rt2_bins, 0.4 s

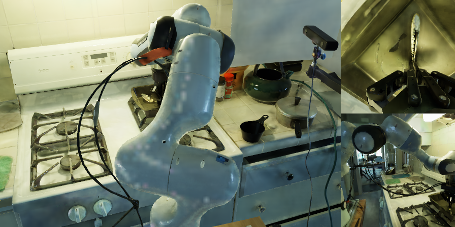R 712 -144 31, -1 3 -100, -74 68 2, 5. Camera -505 152 769, 81 -23 -54, -27 -96 0

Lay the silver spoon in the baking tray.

0 128 128 128 127 128 129 178
